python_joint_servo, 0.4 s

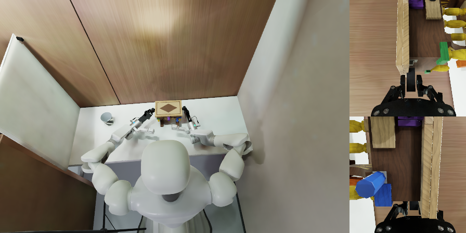R joints 81 36 -124 -89 22 34 -47, 630 -131 147, 97 23 0, 0 1 100, 18. L joints -71 40 107 -65 12 -17 32, 635 107 148, 68 -73 0, 0 0 -100, 19. Camera -136 -29 1298, 52 -2 -85, -7 -100 -3
right.servo_j([1.422, 0.621, -2.167, -1.548, 0.384, 0.595, -0.812])
right.gripper.move(0.018)
left.servo_j([-1.245, 0.701, 1.864, -1.143, 0.211, -0.301, 0.553])
left.gripper.move(0.019)

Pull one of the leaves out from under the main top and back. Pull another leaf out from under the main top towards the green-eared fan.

right.servo_j([1.434, 0.636, -2.177, -1.556, 0.383, 0.584, -0.810])
right.gripper.move(0.000)
left.servo_j([-1.246, 0.710, 1.864, -1.132, 0.217, -0.321, 0.562])
left.gripper.move(0.000)
